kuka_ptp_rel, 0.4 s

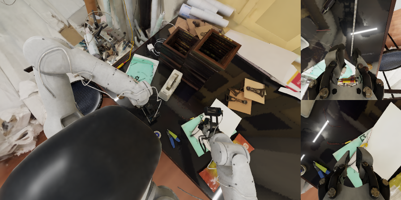R joints 11 -10 12 -125 4 14 68, 414 -245 125, 49 30 -81, 53 -85 0, 14. L joints 125 65 -141 -120 -8 -32 -51, 295 91 63, 1 -1 -100, -94 35 -1, 17. Camera 179 -47 786, 23 16 -96, 59 -81 1

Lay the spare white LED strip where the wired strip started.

R: PTP_REL {A1 -0.02, A2 0.35, A3 0.08, A4 1.15, A5 -0.14, A6 -0.53, A7 -0.04}
R: GRIP(15.9)
L: PTP_REL {A1 0.05, A2 1.62, A3 -1.06, A4 -0.68, A5 -0.86, A6 0.85, A7 0.02}
L: GRIP(17.8)
